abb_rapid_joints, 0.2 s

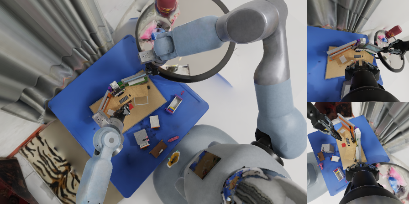R joints 64 68 -132 96 103 -17 -16, 502 -156 188, 14 23 -96, 87 -48 1, 10. L joints -7 -41 57 -107 -128 28 -37, 468 20 183, 28 -50 -82, -26 -86 44, 16. Camera 267 52 1304, 10 -11 -99, -73 -69 0
T_ROB_R: MoveAbsJ [63.6,67.6,-132.0,96.3,102.8,-16.7,-16.3], vmax, fine, tool0;
T_ROB_R: g_MoveTo 10.5;
T_ROB_L: MoveAbsJ [-6.5,-40.7,56.5,-107.3,-128.4,27.7,-37.2], vmax, fine, tool0;
T_ROB_L: g_MoveTo 15.7;

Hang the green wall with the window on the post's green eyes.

T_ROB_R: MoveAbsJ [64.1,67.1,-131.0,99.5,108.0,-18.5,-11.4], vmax, fine, tool0;
T_ROB_R: g_MoveTo 0.0;
